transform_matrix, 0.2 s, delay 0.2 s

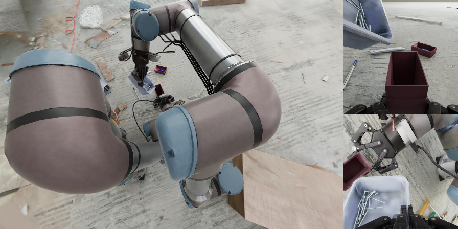R 437 195 242, -47 19 -86, -83 25 50, 5. L 460 104 60, 76 35 -54, 41 -91 0, 54. Camera 79 -3 754, 34 4 -94, 5 -100 -2
right matrix: -0.310 -0.828 -0.467 0.437 -0.950 0.250 0.186 0.195 -0.037 0.502 -0.864 0.242; gripper: 0.005
left matrix: 0.494 0.415 0.764 0.460 0.223 -0.910 0.350 0.104 0.841 -0.003 -0.542 0.060; gripper: 0.054

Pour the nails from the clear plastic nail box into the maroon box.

right matrix: -0.334 -0.800 -0.498 0.444 -0.914 0.146 0.378 0.173 -0.230 0.581 -0.780 0.245; gripper: 0.000
left matrix: 0.494 0.415 0.764 0.460 0.223 -0.910 0.350 0.104 0.840 -0.002 -0.542 0.060; gripper: 0.014
